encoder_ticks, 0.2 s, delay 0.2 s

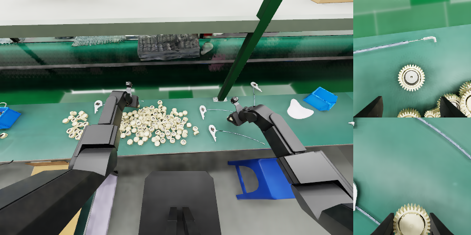R joints -10 30 11 -81 -29 25 61, 535 -289 83, 37 21 -90, 51 -86 0, 30. L joints 26 -13 -1 57 10 -11 -58, 656 297 63, 43 -3 -90, -8 -100 0, 49. Torso joints 20. Base. Camera 218 24 645, 50 0 -87, 0 -100 0
1940,2386,2178,1124,1720,2334,2737,30,2345,1905,2040,2697,2167,1927,1391,49,20,0,0,2048

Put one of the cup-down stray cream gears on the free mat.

1926,2386,2179,1161,1721,2343,2718,20,2345,1905,2040,2697,2167,1927,1391,50,20,0,0,2048
